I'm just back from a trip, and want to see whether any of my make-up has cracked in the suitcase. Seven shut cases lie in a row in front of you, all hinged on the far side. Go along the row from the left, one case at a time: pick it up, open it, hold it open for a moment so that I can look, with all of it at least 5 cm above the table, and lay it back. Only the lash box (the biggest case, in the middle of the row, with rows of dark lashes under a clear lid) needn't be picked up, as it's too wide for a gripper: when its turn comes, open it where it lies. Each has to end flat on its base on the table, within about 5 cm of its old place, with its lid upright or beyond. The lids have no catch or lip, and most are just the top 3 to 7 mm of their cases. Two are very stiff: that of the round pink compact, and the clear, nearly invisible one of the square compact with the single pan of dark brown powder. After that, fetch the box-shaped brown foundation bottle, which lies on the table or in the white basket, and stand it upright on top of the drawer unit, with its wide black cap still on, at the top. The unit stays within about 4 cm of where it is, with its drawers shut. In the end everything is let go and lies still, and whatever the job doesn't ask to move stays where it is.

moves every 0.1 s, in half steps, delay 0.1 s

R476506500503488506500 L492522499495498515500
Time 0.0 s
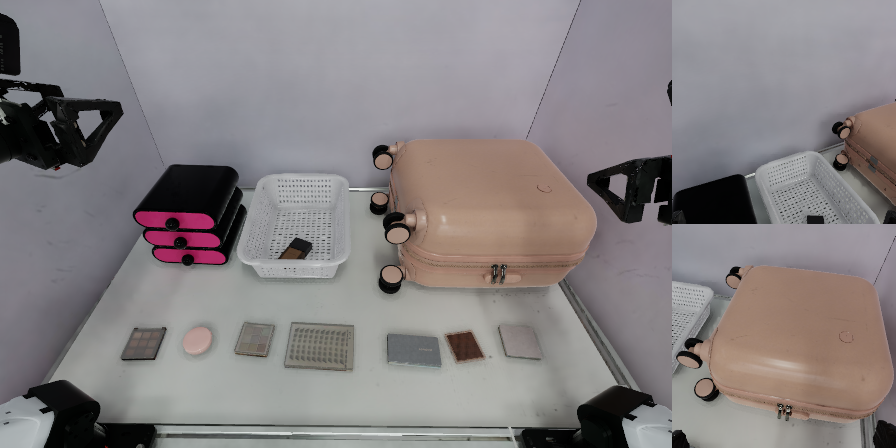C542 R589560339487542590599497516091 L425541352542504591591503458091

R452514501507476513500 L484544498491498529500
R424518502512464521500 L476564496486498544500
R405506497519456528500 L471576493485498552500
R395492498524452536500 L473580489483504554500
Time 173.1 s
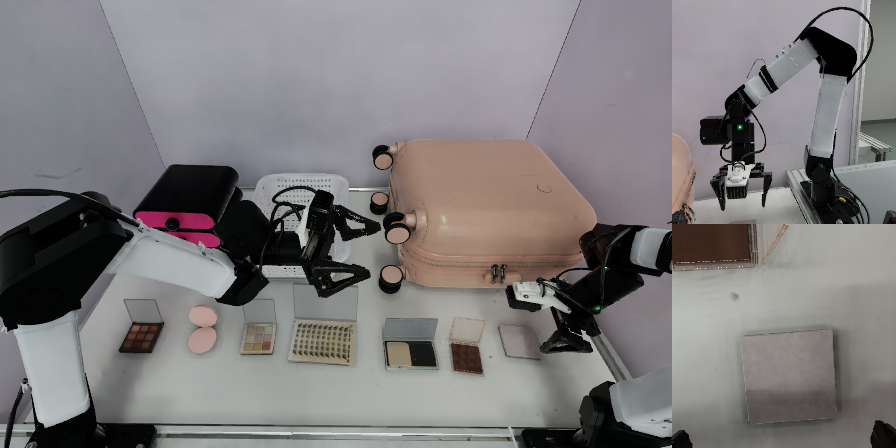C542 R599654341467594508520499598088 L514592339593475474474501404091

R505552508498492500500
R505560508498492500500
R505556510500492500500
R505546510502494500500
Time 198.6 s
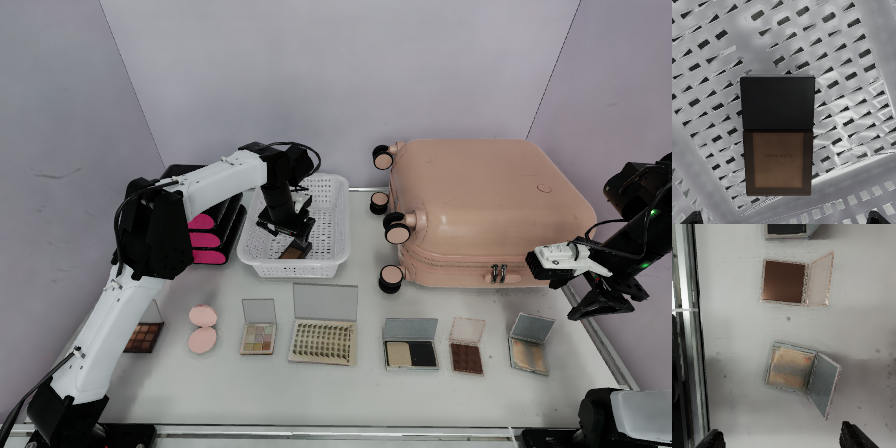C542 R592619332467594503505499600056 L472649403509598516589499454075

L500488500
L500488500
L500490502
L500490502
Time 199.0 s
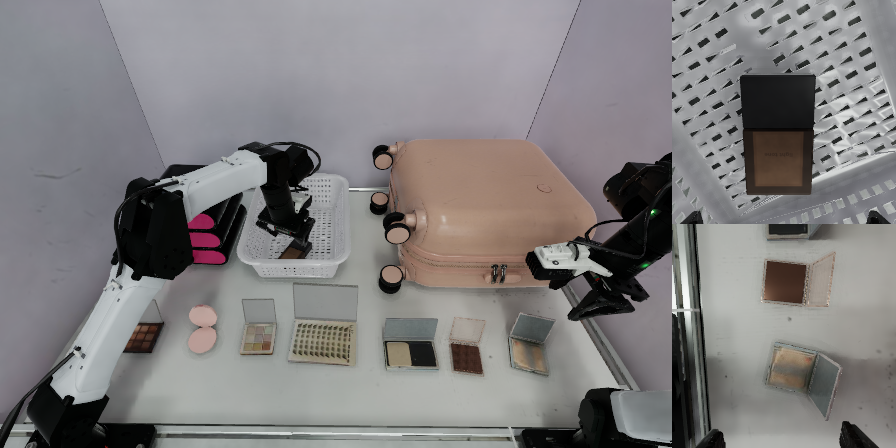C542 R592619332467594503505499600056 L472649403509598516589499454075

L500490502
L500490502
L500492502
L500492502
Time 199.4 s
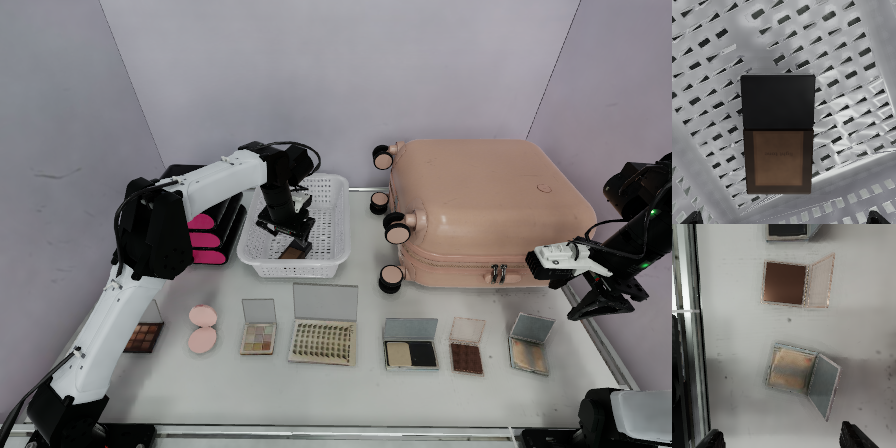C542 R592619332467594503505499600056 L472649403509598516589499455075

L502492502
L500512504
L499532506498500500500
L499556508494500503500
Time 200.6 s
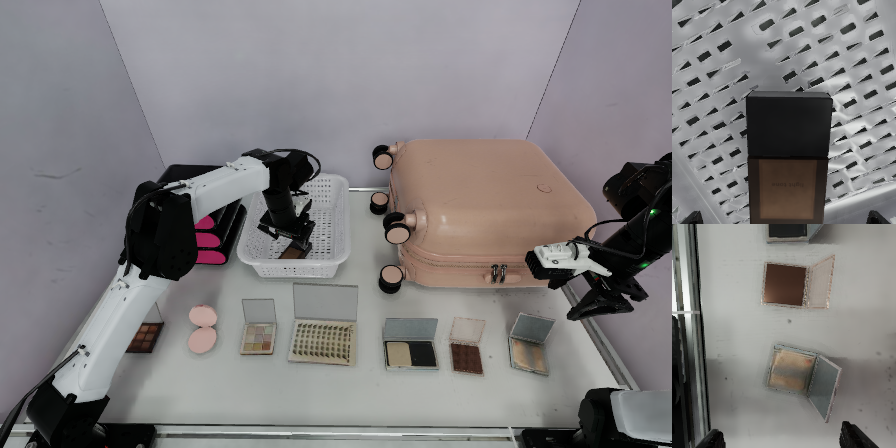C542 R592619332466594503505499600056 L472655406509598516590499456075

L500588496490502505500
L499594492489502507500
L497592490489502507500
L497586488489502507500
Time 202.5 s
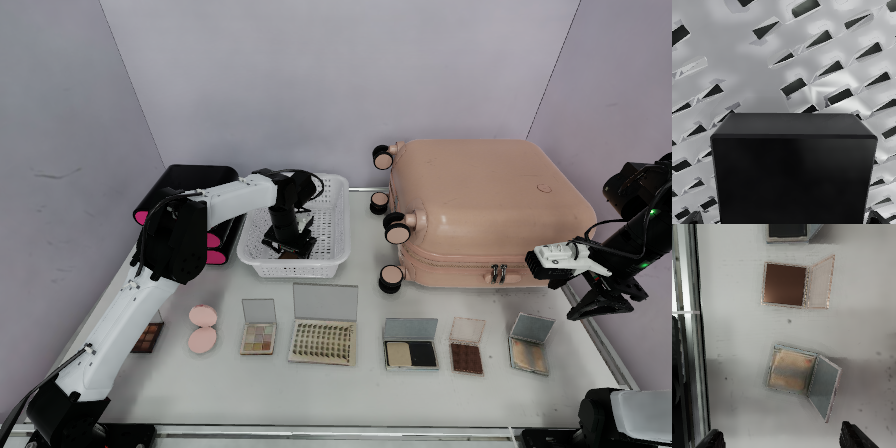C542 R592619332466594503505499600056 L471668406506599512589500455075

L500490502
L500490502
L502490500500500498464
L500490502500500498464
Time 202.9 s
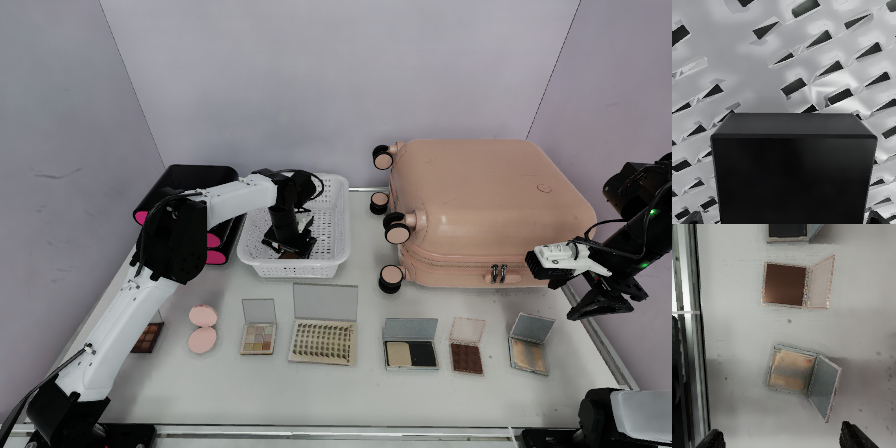C542 R592619332466594503505499600056 L471668406506599512589500455075

L502490500500500500477
L500490502502500500487
L500490502502500500487
L500490502502500500487
L500490500
L502490502
L498478498
L498464496
L495436492
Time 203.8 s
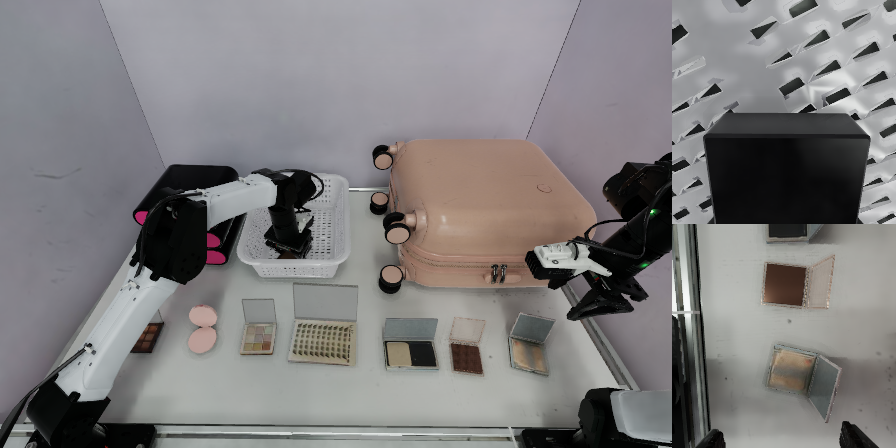C542 R592619332466594503505499600056 L472668405507599512589499455051

L493414491504500500490
L495386494520502494490
L498364500535504488490
L498352504549506485490
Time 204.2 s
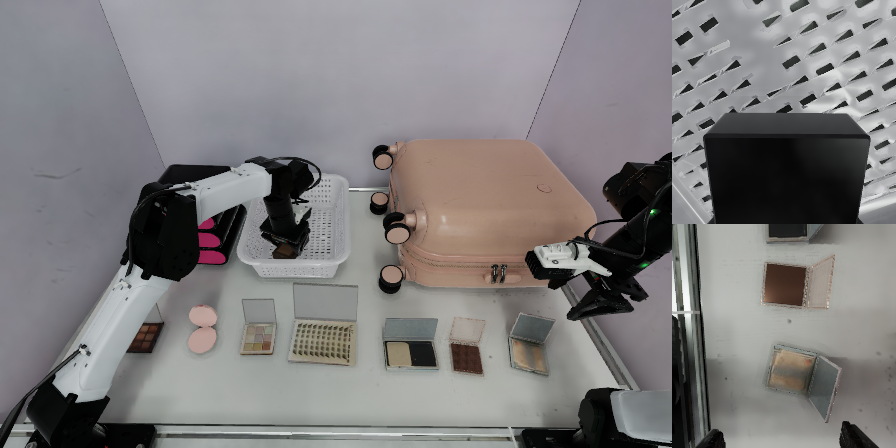C542 R592619332466594503505499600056 L470657403507599514589500455051

L508350515559508482490
L519362526562508480490
L523376530562506482490
L521382532561504482490
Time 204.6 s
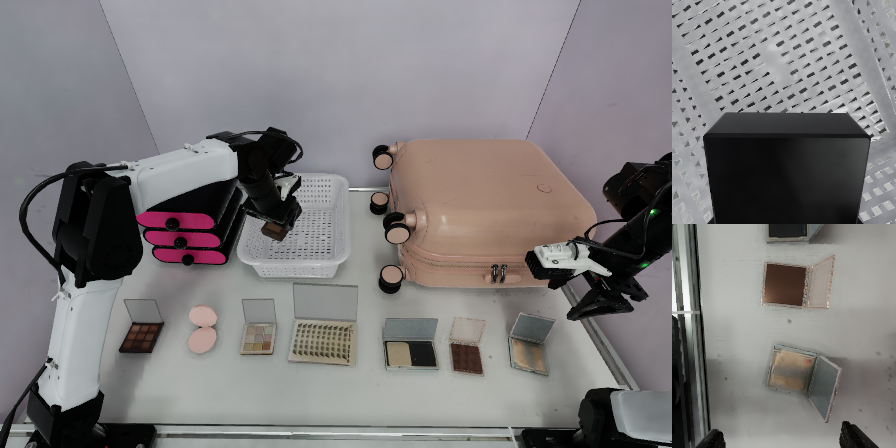C542 R592619332466594503505499600056 L468635401515593533588503453051

L519376532562502482490
L505368530564498480490
L491362527566494477490
L464372522566488477490
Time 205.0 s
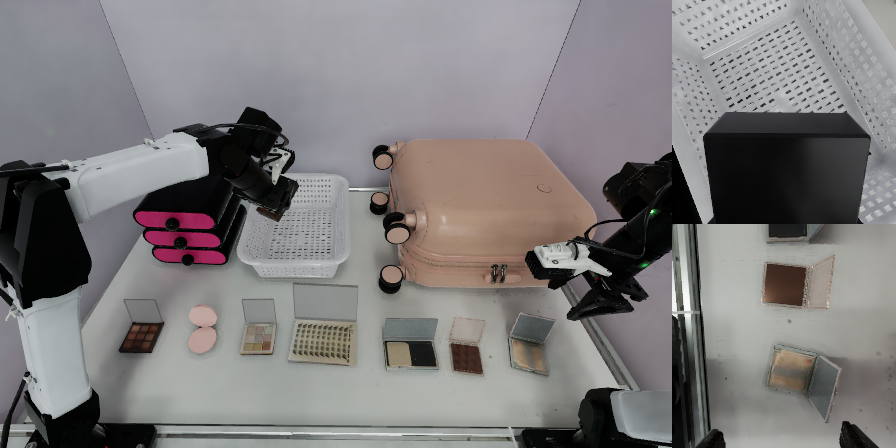C542 R592619332466594503505499600056 L467616401523579557588508453051

L446382521566484477490
L432410521562480480490
L426428525558478480490
L435444533550478481490
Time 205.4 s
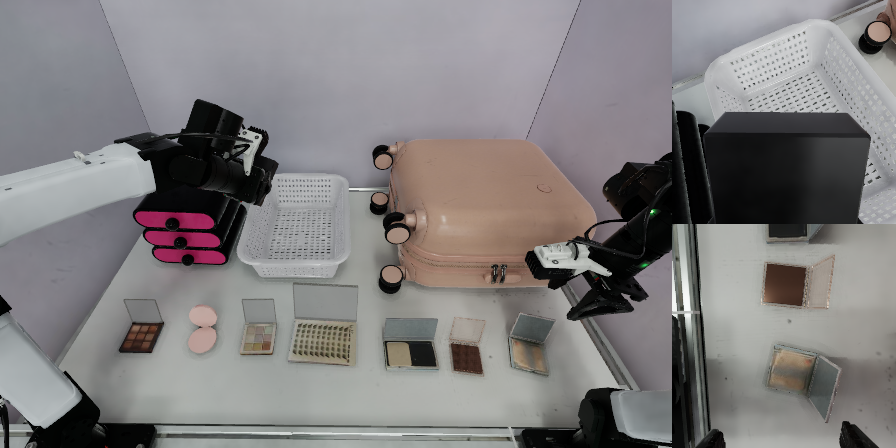C542 R592619332466594503505499600056 L457602397526561575591512459051

L437452530550476481490
L434450527552476481490
L442454522549478483490
L434446521551476483490
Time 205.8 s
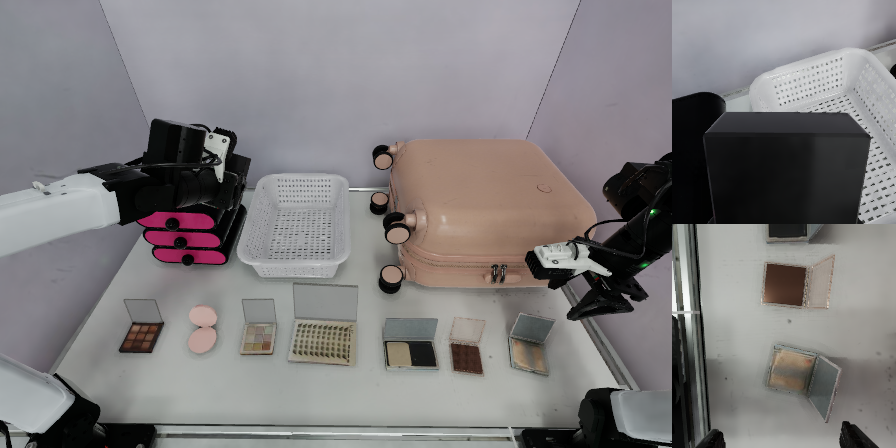C542 R592619332466594503505499600056 L447600396521549585594513469051

L430438521555474483490
L438444518549478483490
L427448517549474483490
L424446520553472483490
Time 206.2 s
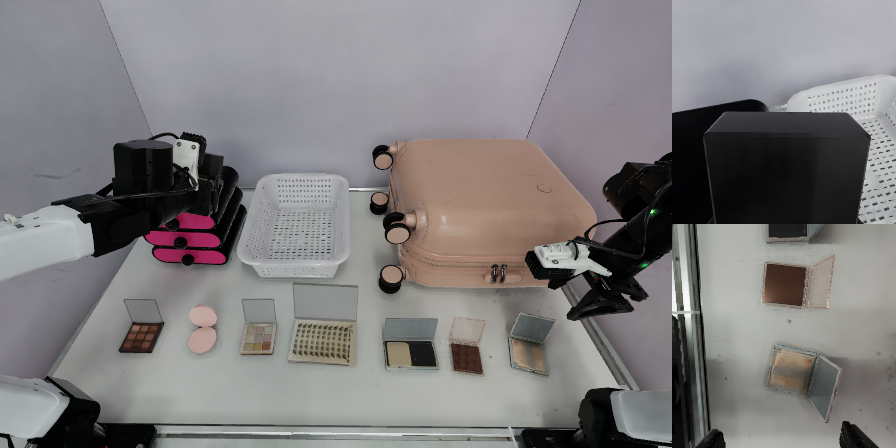C542 R592619332466594503505499600056 L434598394513533594598512482051

L436454518547476485490
L435470535549472485490
L439480550553472485490
L451482549547476487490
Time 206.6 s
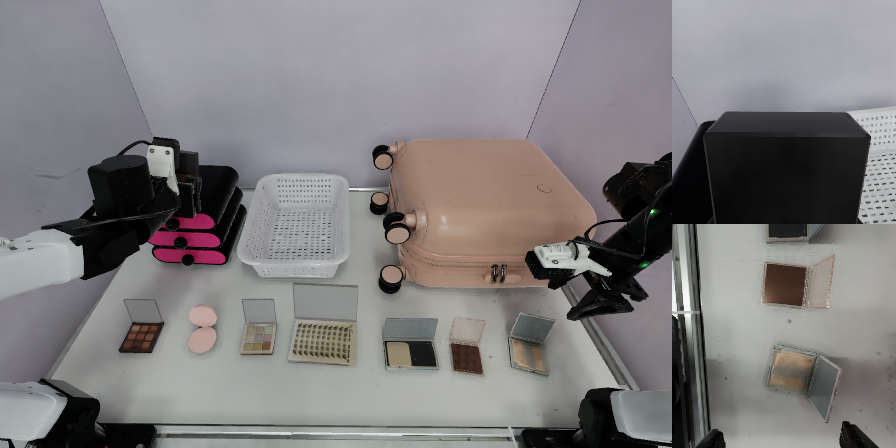C542 R592619332466594503505499600056 L423597395503517598599510495051

L464506562545478487490
L481510568549480487490
L486504566549484485490
L486510560543486488490
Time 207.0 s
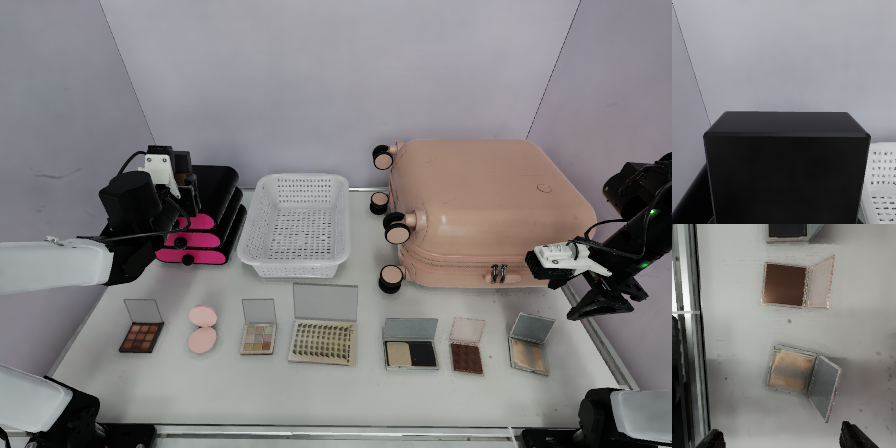C542 R592619332466594503505499600056 L418603403494504600600507506051

L482494546539488488490
L485476536537492488490
L490484525529494491490
L494486517525496491490
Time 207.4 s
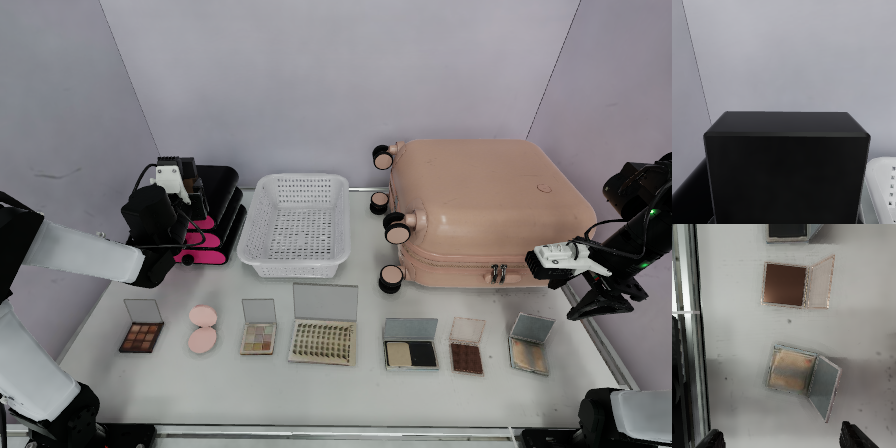C542 R592619332466594503505499600056 L417609409489497599599504511051

L497486512523498494490
L497496510518498494490
L497504508516498496490
L497506508514498497490
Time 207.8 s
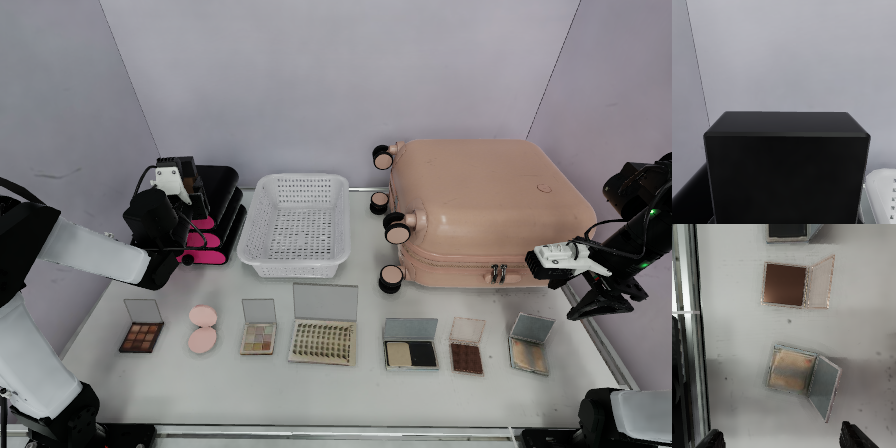C542 R592619332466594503505499600056 L417609410489492599599502511051

L497514506512498497490
L497518506510498497490
L496514504510498497490
L496516502510498497490
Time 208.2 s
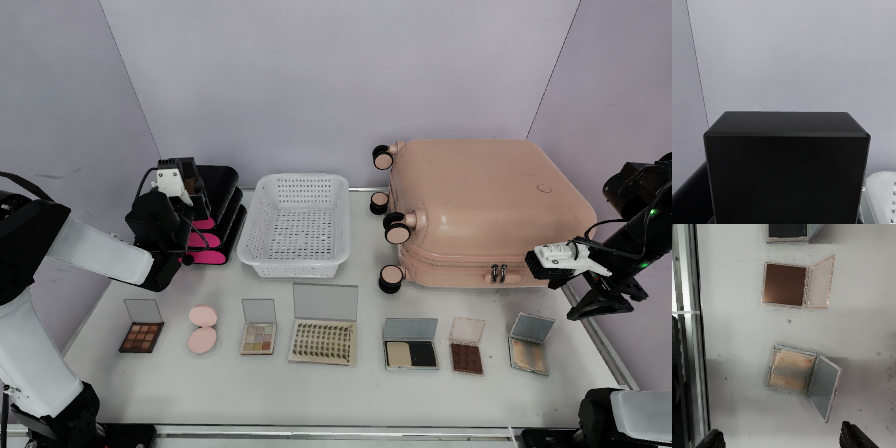C542 R592619332466594503505499600056 L417610411489490599599502512051

L496518502508498497490
L494516503508498497490
L494516503508498497490
L494512503508498497490
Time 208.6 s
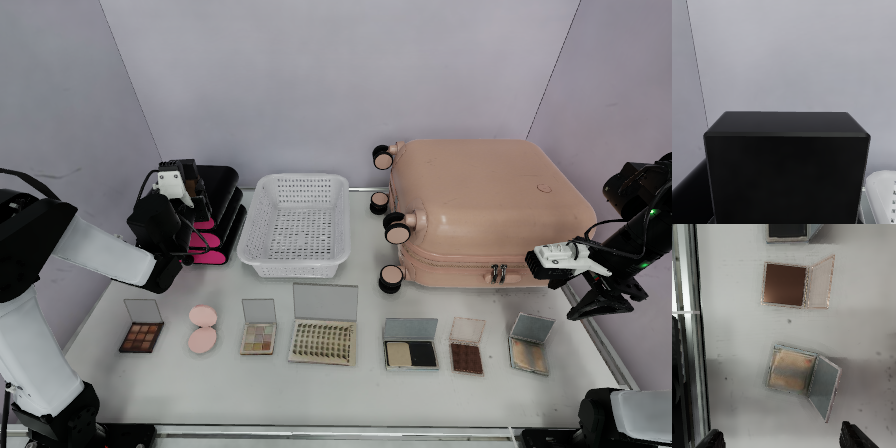C542 R592619332466594503505499600056 L417611411489490599599501512051

L496512500508498497490
L496512500506498497490
L496512500506498497490
L496510502506498497490
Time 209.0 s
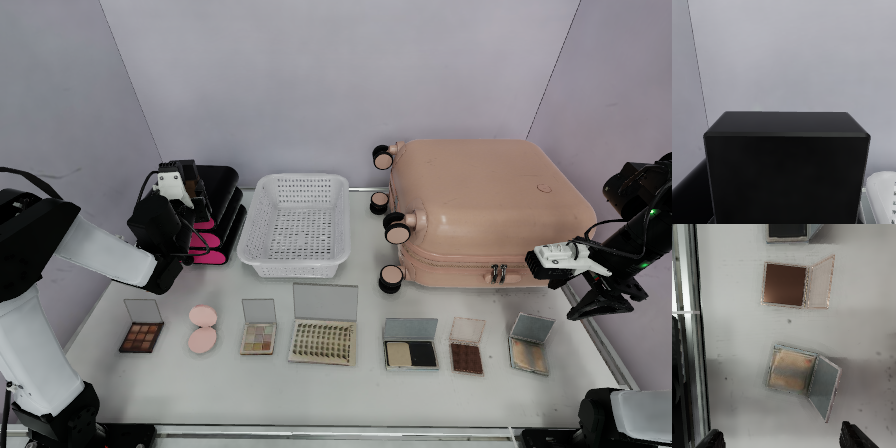C542 R592619332466594503505499600056 L417611411488489599599501512051

L496498500508498497490
L496496500
L498496498
L498496498
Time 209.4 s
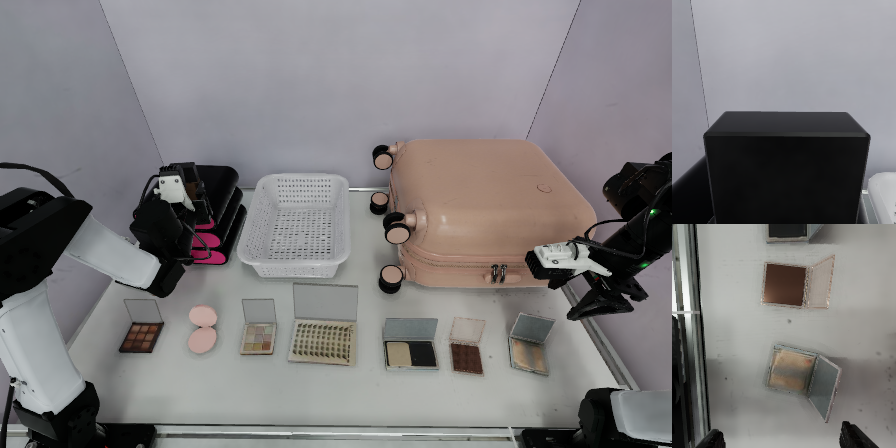C542 R592619332466594503505499600056 L416613411488487598599500512051

L500496500
L500496500
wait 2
L502496500
L502496500
L502500500
L502502500
L502502500500500500514
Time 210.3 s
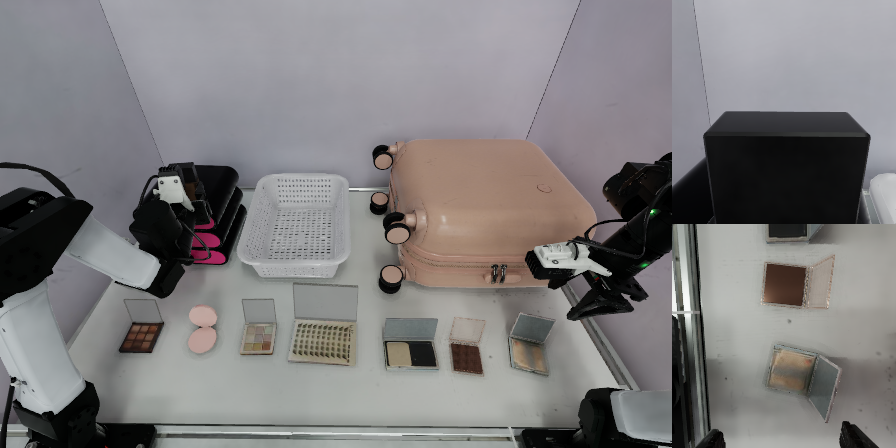C542 R592619332466594503505499600056 L416613411487487598599500513051

L502504500500500500507
L502504502500500500505
L502512502
L502518504492500503500
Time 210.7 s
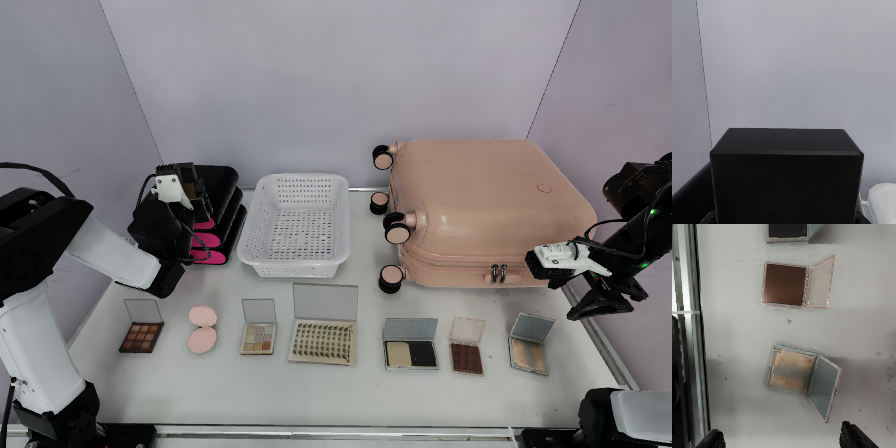C542 R592619332466594503505499600056 L416611411487484598599498513058

L502520504492500503500
L502518504492502503500
L502518504492502503530
L502516502492502503530
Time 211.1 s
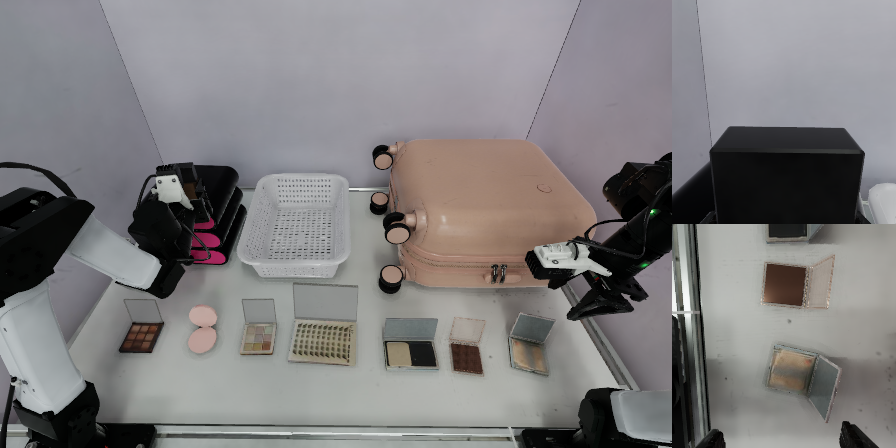C542 R592619332466594503505499600056 L416611411487484598599498513058

L500512502494500503520
L500508502
hold
hold
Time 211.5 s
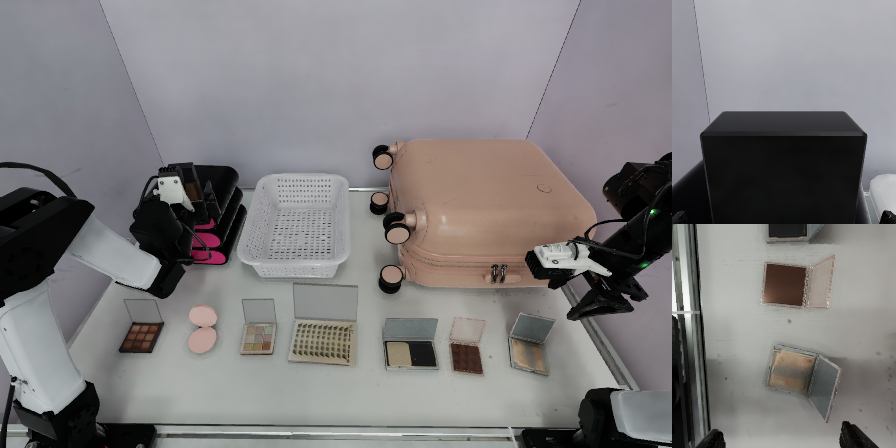C542 R592619332466594503505499600056 L416613411487487598599500513088

L500490496
L501484492
L502468482
L503452474
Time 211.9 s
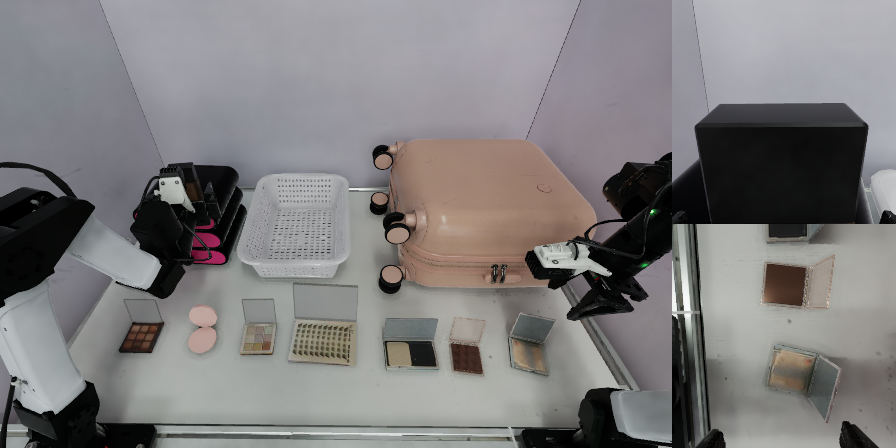C542 R592619332466594503505499600056 L416614411487488598599500513088

L502430462
L504416457508500497500
L508428459
L508444463
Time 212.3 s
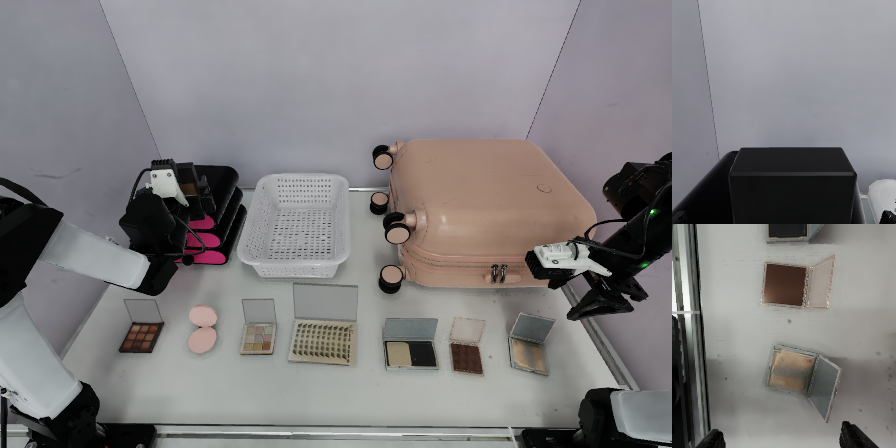C542 R592619332466594503505499600056 L416605408487487598599500513088

L505472473
L504488481
L503496488
L503494490
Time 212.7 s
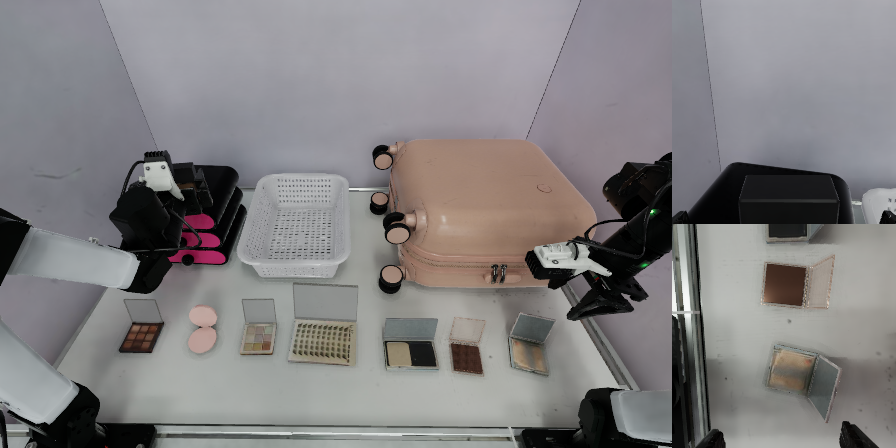C542 R592619332466594503505499600056 L416601405487486598599500513088

L503490490
L503488488
L503486490
L501486492
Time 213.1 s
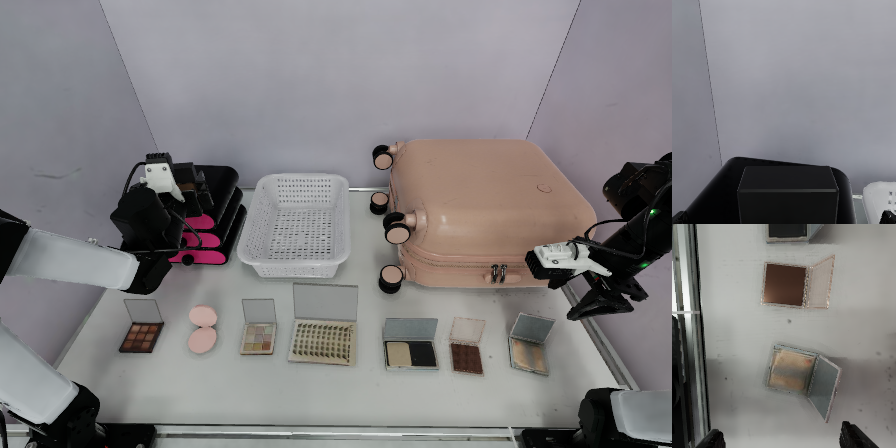C542 R592619332466594503505499600056 L416602404487488598599501513088

L500490496
hold
hold
hold
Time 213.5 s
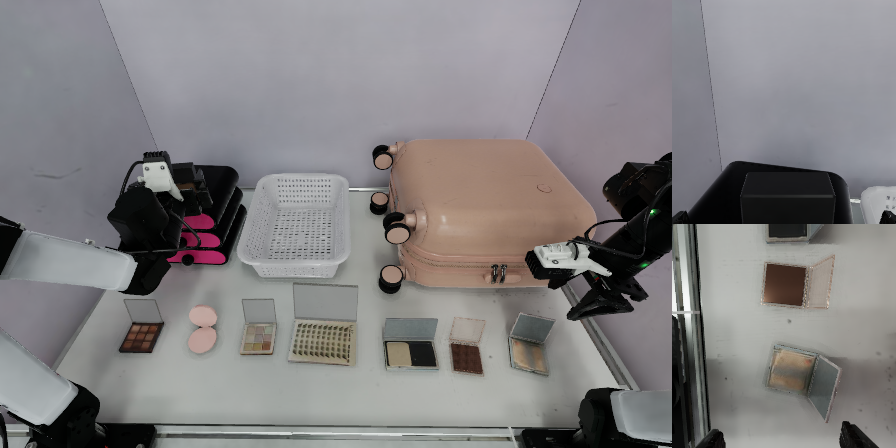C542 R592619332466594503505499600056 L416600404487487598599500513088

hold
hold
hold
hold
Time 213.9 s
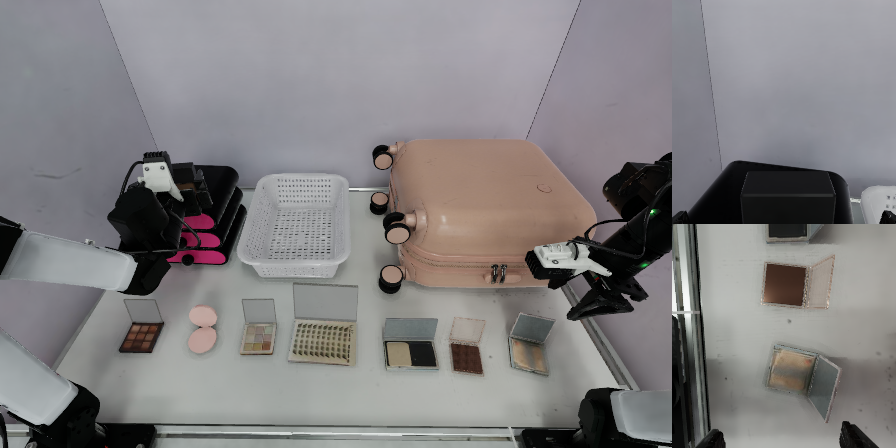C542 R592619332466594503505499600056 L416600404487487598599500513088

hold
hold
hold
hold
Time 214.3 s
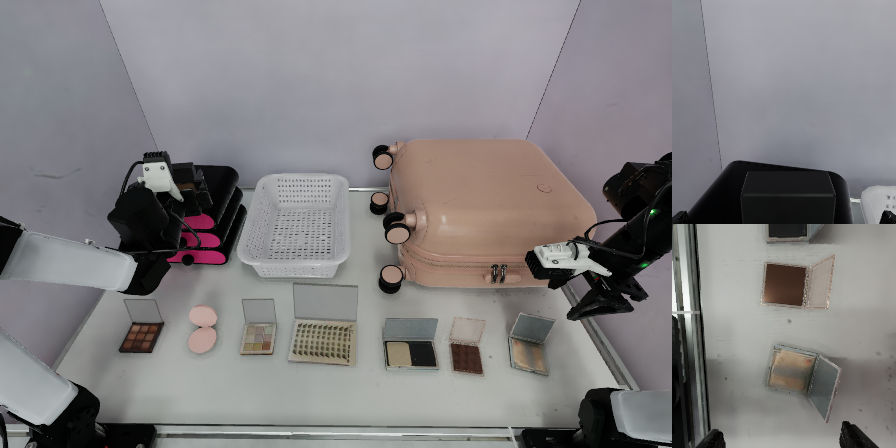C542 R592619332466594503505499600056 L416600404487487598599500513088

hold
hold
hold
hold
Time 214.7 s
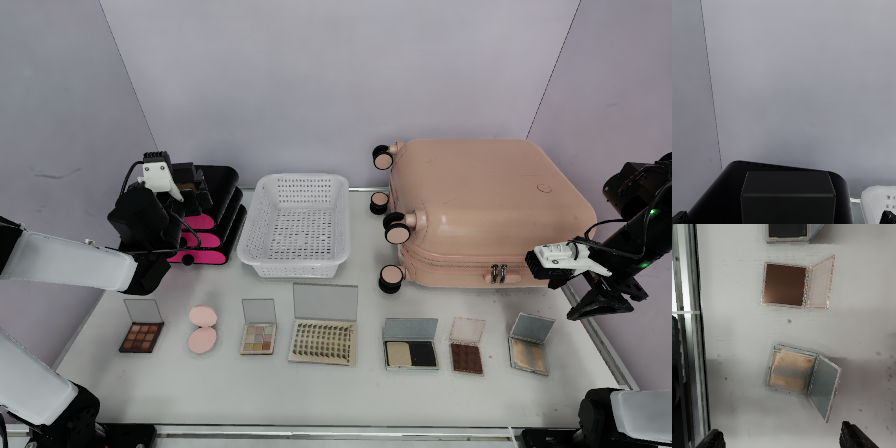C542 R592619332466594503505499600056 L416600404487487598599500513088

done
